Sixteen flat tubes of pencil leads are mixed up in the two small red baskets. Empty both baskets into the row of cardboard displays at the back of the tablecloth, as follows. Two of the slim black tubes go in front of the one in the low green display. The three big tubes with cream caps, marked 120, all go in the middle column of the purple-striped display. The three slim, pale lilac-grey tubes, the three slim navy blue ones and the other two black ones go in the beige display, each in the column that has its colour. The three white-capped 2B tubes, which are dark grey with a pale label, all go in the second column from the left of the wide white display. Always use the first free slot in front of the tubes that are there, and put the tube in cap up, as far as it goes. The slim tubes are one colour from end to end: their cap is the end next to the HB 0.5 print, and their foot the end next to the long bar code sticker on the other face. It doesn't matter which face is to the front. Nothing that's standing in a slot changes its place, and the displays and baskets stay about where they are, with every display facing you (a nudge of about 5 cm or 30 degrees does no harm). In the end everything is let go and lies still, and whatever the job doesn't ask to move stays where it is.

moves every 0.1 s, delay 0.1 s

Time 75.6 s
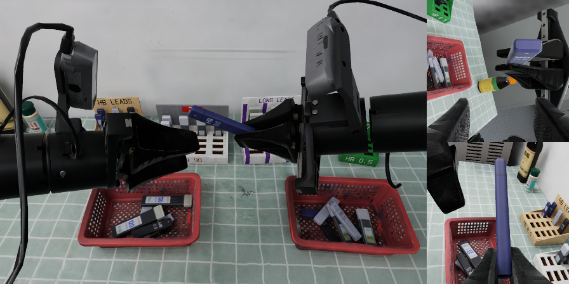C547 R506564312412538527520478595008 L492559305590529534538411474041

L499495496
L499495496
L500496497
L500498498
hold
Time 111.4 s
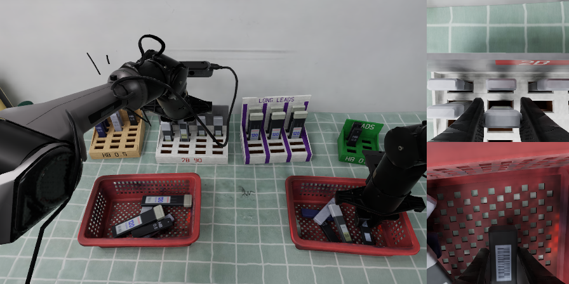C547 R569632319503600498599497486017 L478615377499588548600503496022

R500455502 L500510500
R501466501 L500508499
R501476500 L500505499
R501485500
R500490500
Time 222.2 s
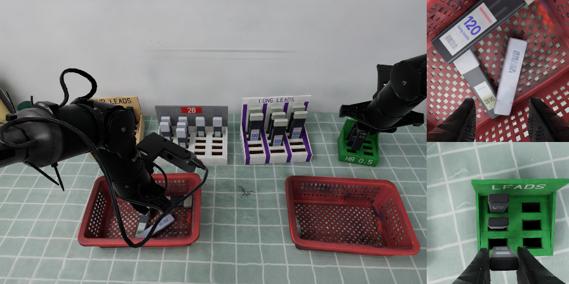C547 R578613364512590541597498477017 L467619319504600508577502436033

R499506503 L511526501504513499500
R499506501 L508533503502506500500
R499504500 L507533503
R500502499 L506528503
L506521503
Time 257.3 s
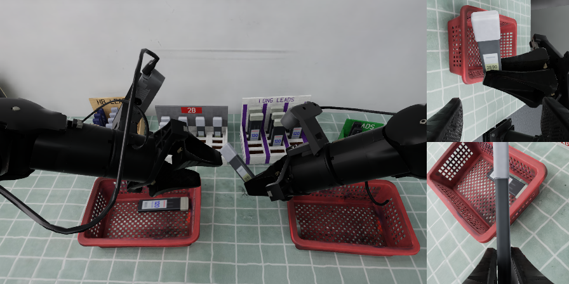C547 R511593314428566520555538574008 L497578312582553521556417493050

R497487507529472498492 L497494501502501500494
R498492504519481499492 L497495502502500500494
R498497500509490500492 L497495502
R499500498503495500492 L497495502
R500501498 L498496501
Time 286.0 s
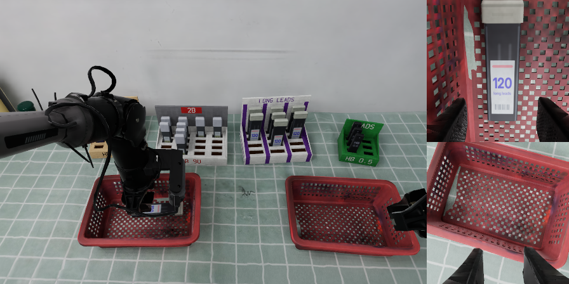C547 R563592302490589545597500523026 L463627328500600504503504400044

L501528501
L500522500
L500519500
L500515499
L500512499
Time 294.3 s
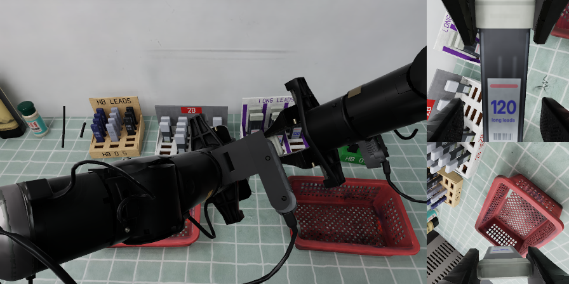C547 R515578323438573529533558425031 L507586323537561570533562428049

R500500501501499500490 L455492492492484495500
R503505509505493492490 L437504498485474493500
R505510516510487485490 L424514501480467491500
R512517531517477472490 L418522493475463489500
R518523542522470462490 L418525484473461487500
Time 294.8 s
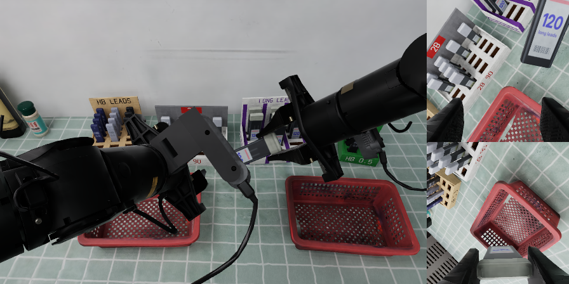C547 R515580326442576528544558432031 L485583320523569569560545434049

R524524552524465455490 L428525472472462484500
R528524557524463452490 L438525463471463482500
R530519558521465452490 L458520466477472485500
R531516557519467453490 L474514473484481488500
R529515546514475462490 L488509484491491494500
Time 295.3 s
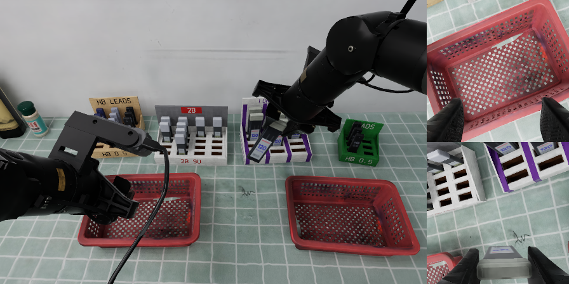C547 R524592347478591535593530481031 L460590310511586550593508465049

R526516536510482471490 L494506491495496498500
R521520522506490483490 L496505494497499500500
R516523514504494492490 L497505495
R511517510503497497490 L497504496
R509513507503498498490 L497504496
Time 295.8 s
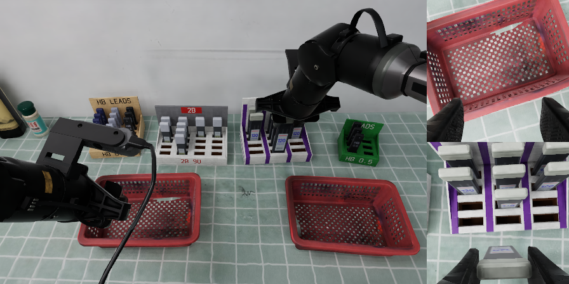C547 R532601357497591541600502502031 L458591308513588546595502470049

R506506505502498498490 L497503496
R505502504502499498490 L498502497
R504501504 L499502499
R504500504
R504500504
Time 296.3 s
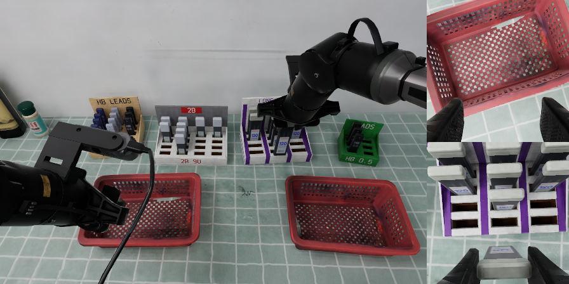C547 R533604358498591541600501503031 L458592307512588545595503470049

R504500503
R503499503
R502500502
hold
hold
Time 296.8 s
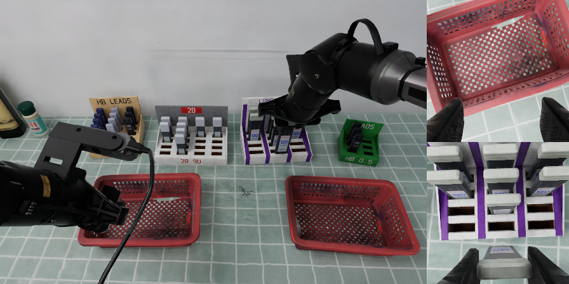C547 R534603359498591542600500504031 L458592306512588545595503470049

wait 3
R499499500499500501490
R498500499497501502490
R498500507497501502490
R497500515497501501490
R498501515497500501490
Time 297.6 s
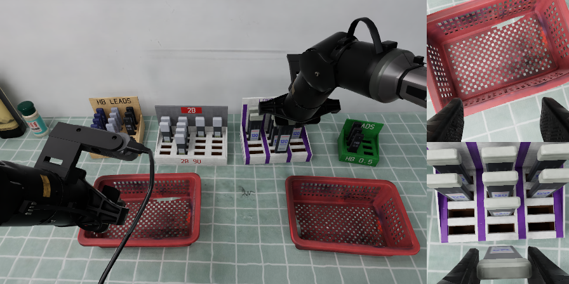C547 R534604360498591541600501503031 L458592306512588545595503470049

R499503512497500500490
R500506508499500500490
R501508506501501500490
R500507504
R499506503
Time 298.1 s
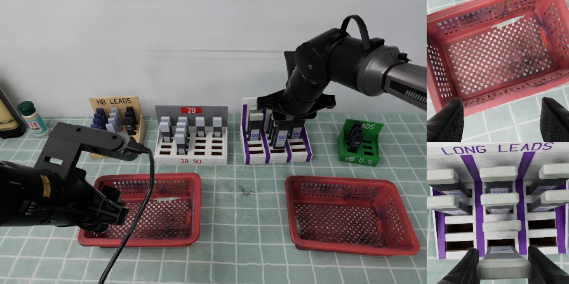C547 R534606365498591541600501503031 L458592306512588545595503470049

R499505501500499499490
R500504500499498498490
R500503500
R499502500
hold
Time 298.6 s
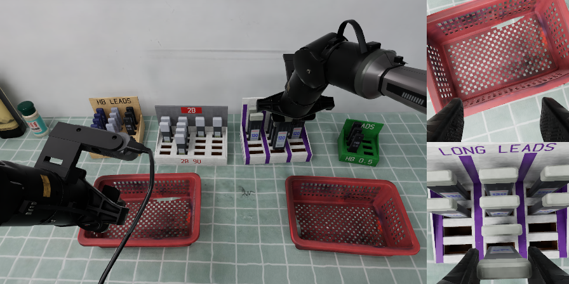C547 R534607365498591541600500503031 L458592307512588545595503470049

hold
hold
hold
R499502500
R499504499
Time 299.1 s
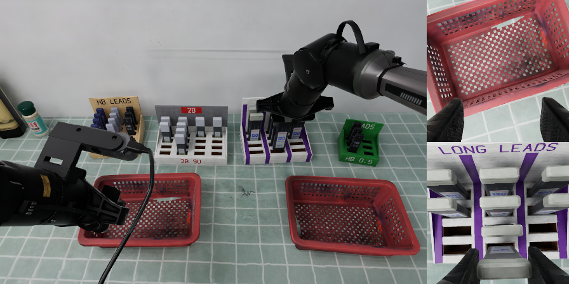C547 R534608366499591541600500504031 L458592307512588545595503470049

R499507499
R499510499
R499512499
R498513500
R498511500
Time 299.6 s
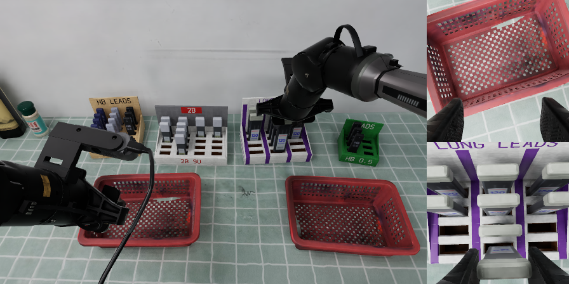C547 R534610366499591540600499504031 L458592307512588545595503470049

R498509500
R499507499
R499505499
R499504499
R499504499
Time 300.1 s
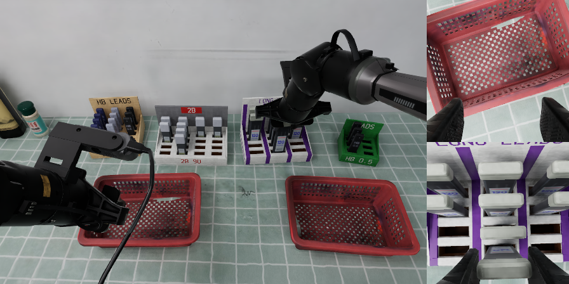C547 R534611366499591541600499505031 L458592307512588545595503470049

R499504499
R499503499
hold
hold
hold
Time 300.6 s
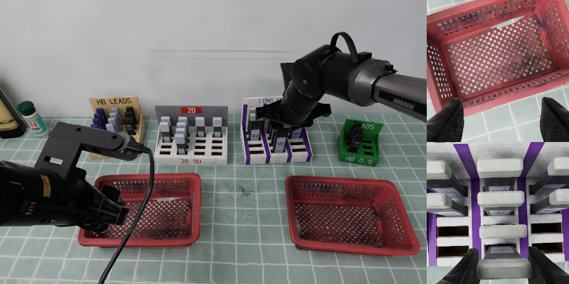C547 R534612366499591541600499504031 L458592307512588545595503470049

hold
R500501500
R500503500
R500507500
R500510500
R500508500
R500505500
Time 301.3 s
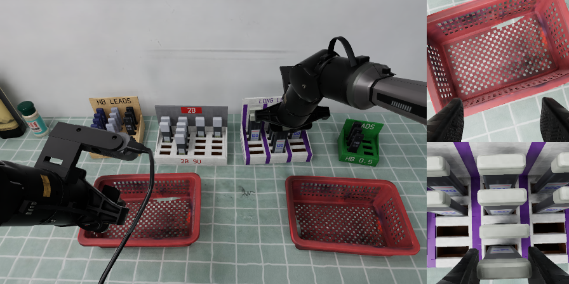C547 R534614366499591541600500504031 L458592307512588545595503470049

R500502500500500500514
R500500500500500500510
R500500500500500500506
hold
hold
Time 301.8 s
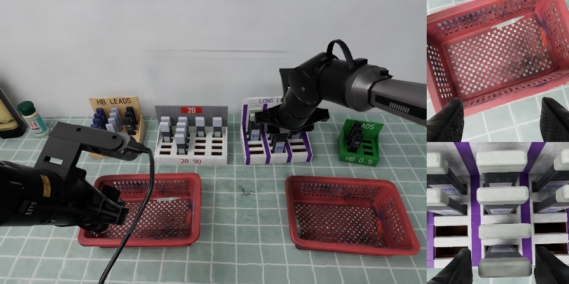C547 R534615365499591540600499504040 L458592307512588545595503470049

hold
R498494494499500501500
R495488487498501502500
R496475480498499501500
R498464476498498500500
R500456468500499500500
R501453462501500500500
R502459459
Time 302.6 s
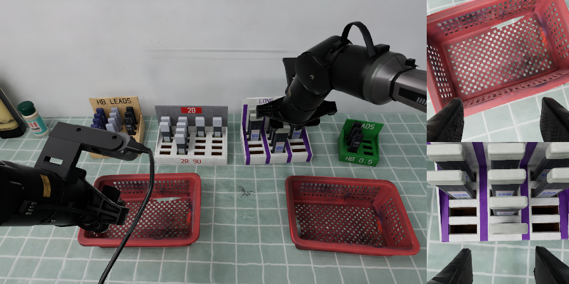C547 R533604358498591541600500505040 L458592307512588545595503470049

R503465459
R503478471
R504488483
R504495492
R504498495
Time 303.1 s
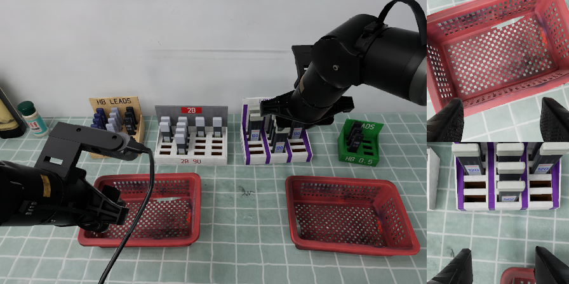C547 R532593347497591542600501506040 L458592307512588545595503470049

R503498496
R503497496
R503497496
R503498497
R502499498
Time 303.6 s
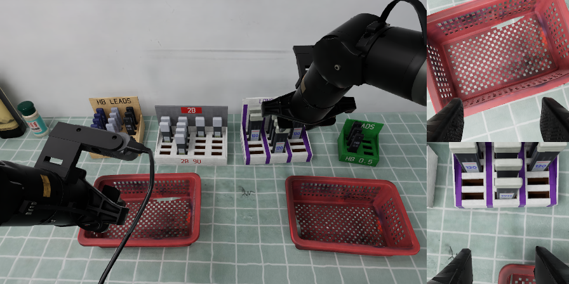C547 R533592346498591541600500505040 L458592307512588545595503470049

hold
hold
hold
hold
hold
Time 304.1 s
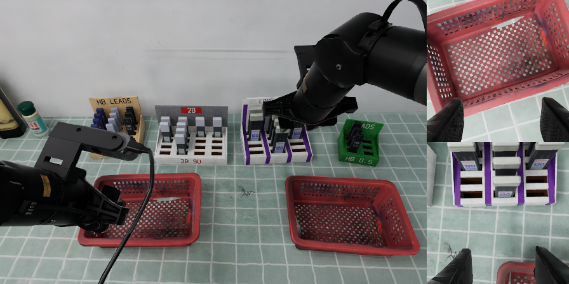C547 R533592346498591541600500505040 L458592307512588545595503470049

hold
hold
hold
hold
hold
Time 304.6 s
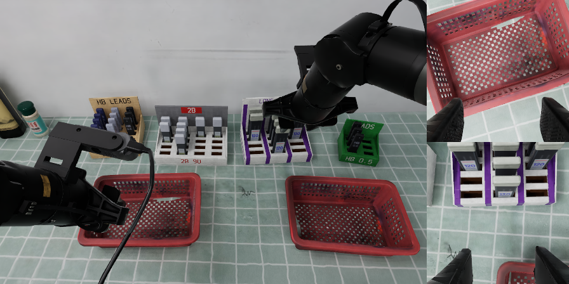C547 R533592346498591541600500505040 L458592307512588545595503470049

hold
hold
hold
hold
hold
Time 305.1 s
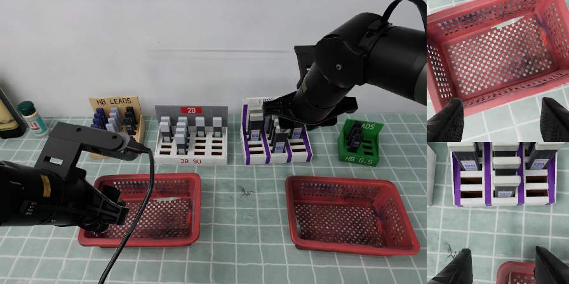C547 R533592346498591541600500505040 L458592307512588545595503470049

done
